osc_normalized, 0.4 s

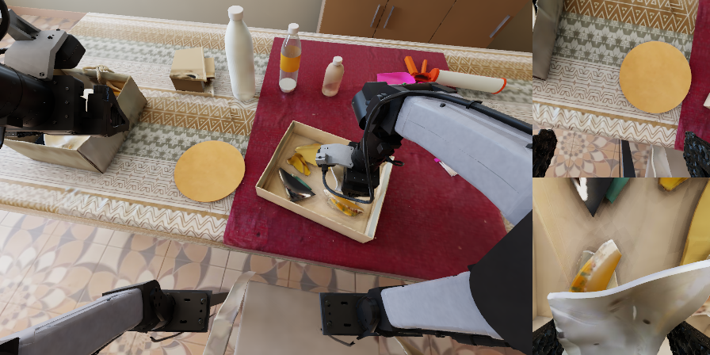R 284 -205 81, -3 -1 -100, 97 -23 -2, 76. L 275 275 296, 45 -1 -89, 0 -100 1, 94. Camera 47 -3 556, 46 1 -89, 2 -100 0

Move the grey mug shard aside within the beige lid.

[-0.006, -0.141, -0.138, 0.015, 0.010, 0.113, -0.48, 0.000, 0.000, 0.000, 0.000, 0.000, 0.000, -1.00]
